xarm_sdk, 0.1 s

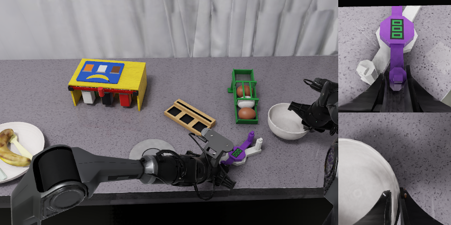R 383 -405 68, 43 -11 -90, -52 -84 -15, 9. L 265 -139 24, 53 -49 -69, -68 -73 0, 24. Camera -251 0 726, 72 0 -69, 0 -100 0
right.set_servo_cartesian([382.6, -405.1, 67.9, -170.8, -24.6, -35.7])
right.set_gripper_position(74)
left.set_servo_cartesian([264.8, -138.8, 23.9, 179.8, -46.5, -42.7])
left.set_gripper_position(206)

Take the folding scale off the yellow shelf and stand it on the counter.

right.set_servo_cartesian([382.6, -405.2, 67.8, -170.8, -24.6, -35.7])
right.set_gripper_position(0)
left.set_servo_cartesian([251.2, -125.9, 48.7, 179.6, -46.5, -42.6])
left.set_gripper_position(193)
